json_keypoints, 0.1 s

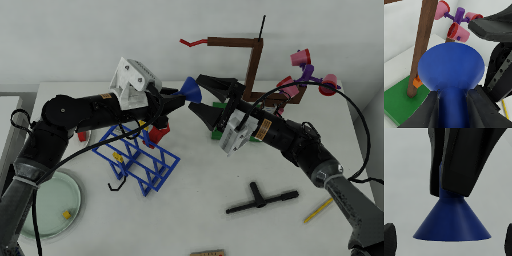R 388 -13 350, 47 88 13, 3 -16 99, 78. L 373 37 360, 44 -82 -37, -79 -55 27, 19. Camera -12 5 912, 50 0 -87, 0 -100 0
{"right": {"points": [332.5, -117.6, 334.3, 387.0, -4.7, 301.2, 389.8, -20.3, 398.1]}, "left": {"points": [320.8, 134.9, 404.0, 358.1, 26.1, 364.8, 388.7, 47.2, 354.3]}}

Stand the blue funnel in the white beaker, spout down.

{"right": {"points": [338.2, -107.6, 336.8, 391.4, 5.9, 304.1, 393.0, -9.0, 400.5]}, "left": {"points": [320.8, 134.9, 404.0, 363.4, 29.8, 363.0, 383.5, 43.7, 356.1]}}
